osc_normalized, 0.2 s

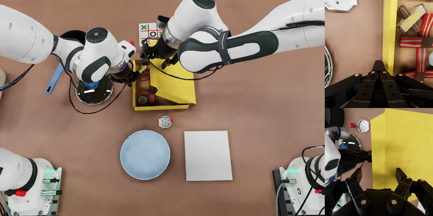R 395 61 196, -1 42 -91, 3 -91 -42, 75. L 394 170 39, 1 -17 -99, 4 -98 17, 0. Camera -108 16 1032, 36 1 -93, 0 -100 -1

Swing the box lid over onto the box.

[0.002, 0.001, -0.005, 0.000, 0.000, 0.000, -0.73, 0.000, 0.000, 0.000, 0.000, 0.000, 0.000, 1.00]
